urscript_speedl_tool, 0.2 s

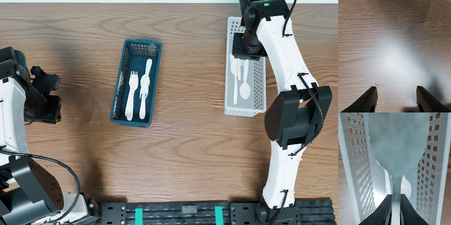R 240 773 449, 13 98 12, 98 -11 -15, 8. L -327 752 246, 1 100 -1, 100 -1 -9, 39. Camera 909, 0 95 33, 100 0 0

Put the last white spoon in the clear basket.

speedl(in_tool([0.035, 0.044, 0.107, -0.05, -0.06, -0.03]), a=5) # right
rq_move(249) # right
speedl(in_tool([0.000, 0.000, 0.000, 0.00, 0.00, 0.00]), a=5) # left
rq_move(148) # left
